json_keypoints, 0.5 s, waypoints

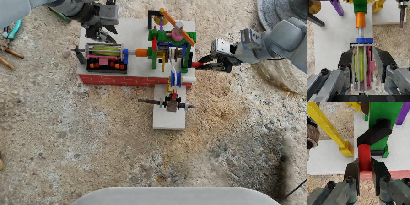R 496 -130 181, 3 70 -71, 100 -4 -1, 16. L 527 118 323, 0 -40 -92, -100 5 -2, 27. Camera 104 12 1201, 26 0 -97, -1 -100 0
{"right": {"points": [492.6, -214.4, 266.9, 477.7, -129.4, 181.6, 513.6, -131.0, 181.3]}, "left": {"points": [527.2, 165.2, 433.6, 503.3, 118.8, 323.0, 550.5, 116.5, 323.9]}}

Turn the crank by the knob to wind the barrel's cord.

{"right": {"points": [511.3, -214.9, 265.5, 500.4, -129.6, 180.3, 531.7, -131.3, 180.4]}, "left": {"points": [527.3, 165.2, 433.6, 503.0, 118.8, 323.0, 551.0, 116.5, 323.9]}}
